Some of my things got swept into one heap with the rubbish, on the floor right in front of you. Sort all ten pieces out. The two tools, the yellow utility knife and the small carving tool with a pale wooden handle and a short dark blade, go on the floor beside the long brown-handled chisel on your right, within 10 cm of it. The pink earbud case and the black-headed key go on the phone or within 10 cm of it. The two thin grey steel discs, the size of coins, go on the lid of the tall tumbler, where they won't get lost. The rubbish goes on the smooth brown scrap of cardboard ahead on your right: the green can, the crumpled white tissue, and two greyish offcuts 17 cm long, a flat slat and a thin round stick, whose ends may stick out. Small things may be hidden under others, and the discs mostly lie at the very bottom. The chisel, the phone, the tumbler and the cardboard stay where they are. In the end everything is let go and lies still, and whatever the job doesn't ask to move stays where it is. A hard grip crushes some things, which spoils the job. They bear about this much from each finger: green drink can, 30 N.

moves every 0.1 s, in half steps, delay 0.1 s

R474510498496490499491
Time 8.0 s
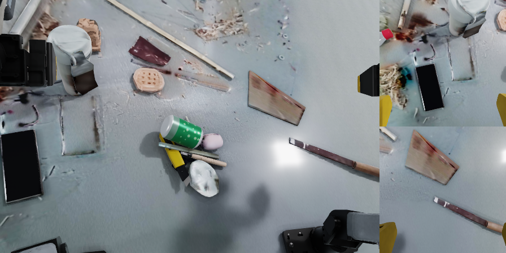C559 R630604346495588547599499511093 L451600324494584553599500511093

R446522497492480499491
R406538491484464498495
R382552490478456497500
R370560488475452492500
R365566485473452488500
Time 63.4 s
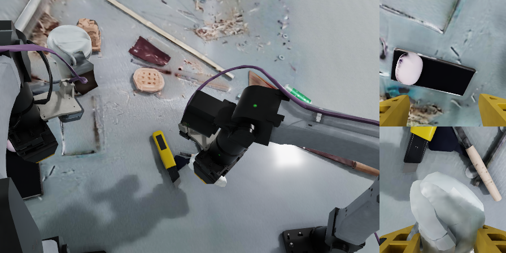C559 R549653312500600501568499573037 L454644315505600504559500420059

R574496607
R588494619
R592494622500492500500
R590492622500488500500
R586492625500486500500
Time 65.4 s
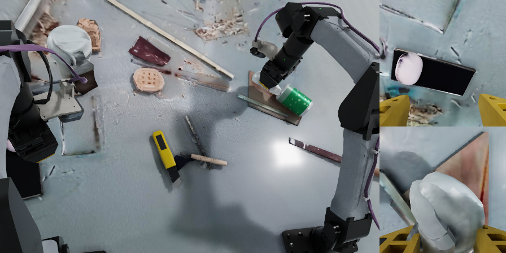C559 R601664388499600503569499573037 L454644315505600504559500420059

R500574502
R500568500494500499500
R500562500494500499500
R498554498494500499528
R498552498492500499528
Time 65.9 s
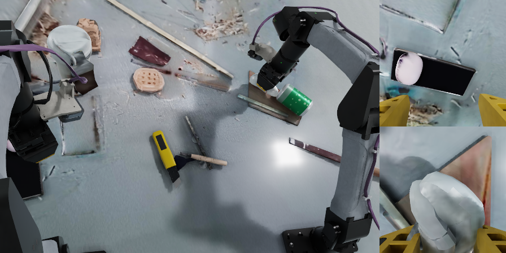C559 R600667389498600504568498573047 L454644315505600504559500420059

R501552496492500499517
R501550494492500499500
R501548496492500499500
R499546496492500499500
R499524496494500499500
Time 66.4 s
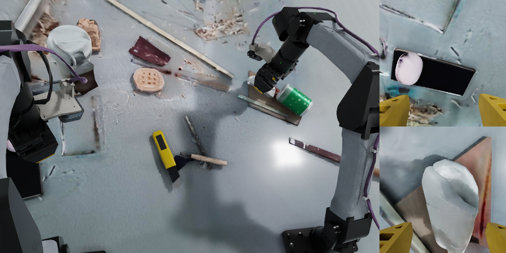C559 R600668389498600503568499573063 L454644315505600504559500420059

R501502496
R499454494504500501500
R497410492512498504500
R471410446502488500495
R444410405492476499495
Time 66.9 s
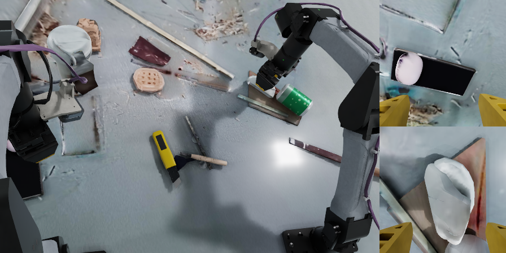C559 R600662389498600505568498573063 L454644315505600504559500420059

R417444367488464496491
R405488337483458494491
R411516330485458494491
R414516347492462497491
R412510365502462502491
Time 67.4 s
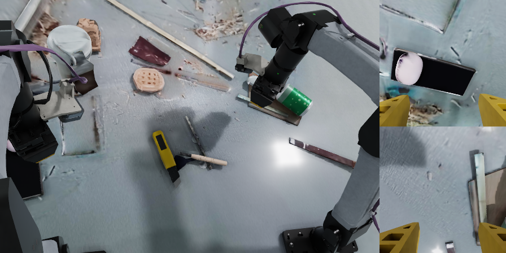C559 R582653358501600497545503589047 L454644315505600504559500420059

R406506374507464505491
R405508372507466507491
R405510372505468505492
R422526392503478505500
R437542415503484505500
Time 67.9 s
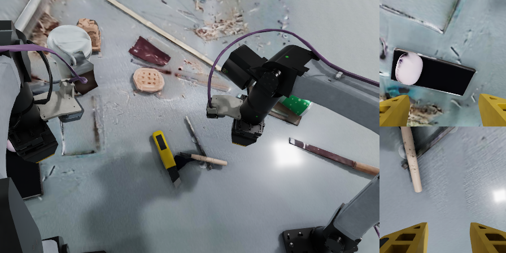C559 R564653333501600498517501598033 L454644315505600504559500420059

R466560453
R480566481503504505500
R488548500503508506500
R489530505503508506500
R491520505503506505500
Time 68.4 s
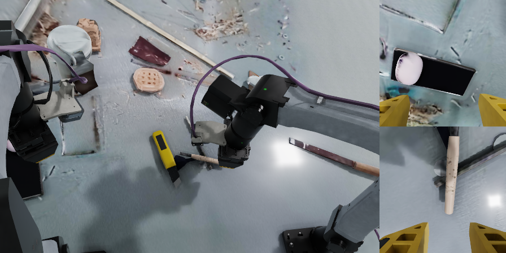C559 R558660324501600499510501599033 L454644315505600504559500420059

R496518501502506502500
R498518500500506500500
R500518498500506500500
R500518498500506500500
R500518498
R502518498
R502518498
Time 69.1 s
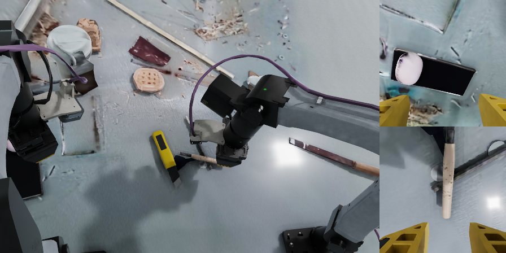C559 R557661324499600500511500599033 L454644315505600504559500420059

R502516498
R500512500
R500512498
R500512498
R500512498
R500512498
R500512498
R500512498
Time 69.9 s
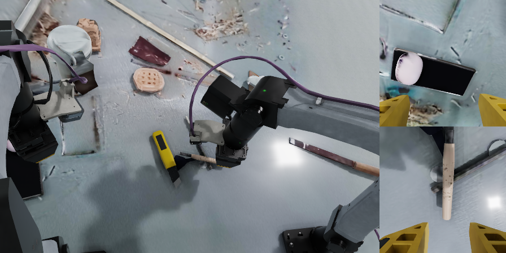C559 R557661324499600500512500599033 L454644315505600504559500420059

R502512498
R500508498
R500506500
hold
hold
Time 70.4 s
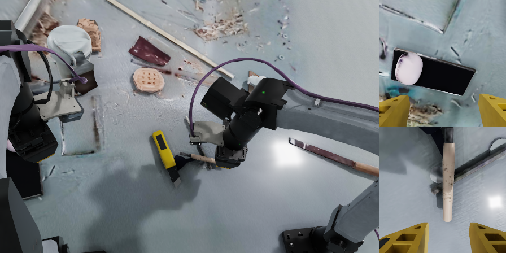C559 R558662324499600500513500599033 L454644315505600504559500420059

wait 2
R504512499499500504500
R508520497499500508500
R512532498500500514500
R506532501503500523500
R493530507505498525500
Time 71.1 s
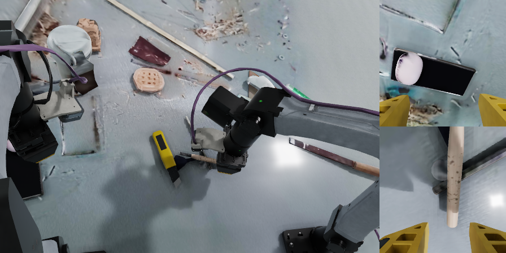C559 R562670322500600499514501599033 L454644315505600504559500420059

R478528511505496525500
R468520512505494521500
R472518510502496516500
R477518507500496512500
R484522502497496510500
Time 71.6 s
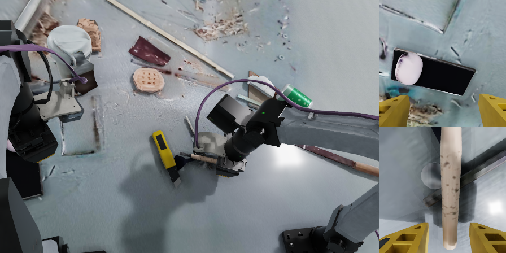C559 R560674324492600504515497599033 L454644315505600504559500420059

R488520496495496507500
R493518495493496505500
R493512495494496503467
R493510495494496503467
R495510495494496503488
